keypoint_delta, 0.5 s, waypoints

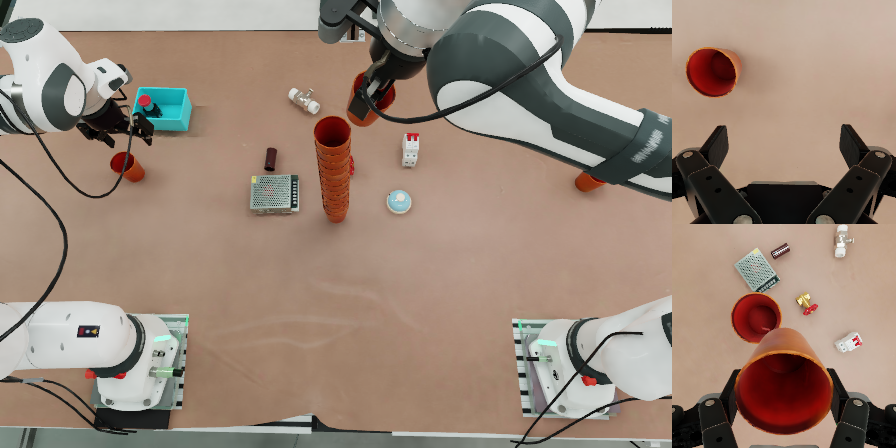R 49 527 390, -20 97 16, 56 -2 83, 68. L -506 853 500, 2 100 -1, 100 -2 5, 88. Camera 1061, -1 95 32, 100 1 0

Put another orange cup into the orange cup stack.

R444533498521498526473501461 L409597518496502523492497482
